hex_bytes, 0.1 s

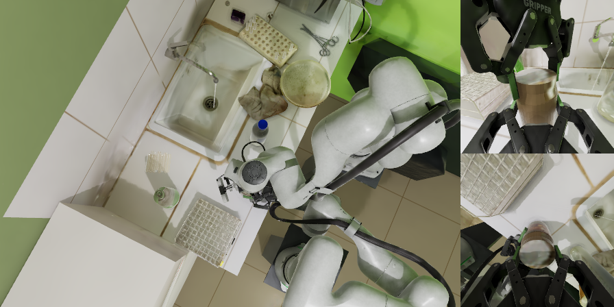R 72 1420 134, 2 100 0, -34 1 94, 77. L 60 1463 135, -97 5 23, 23 0 97, 81. Camera 1526, 0 99 17, 100 0 0

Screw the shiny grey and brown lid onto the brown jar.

801803814803804A409918008008008008008008CA
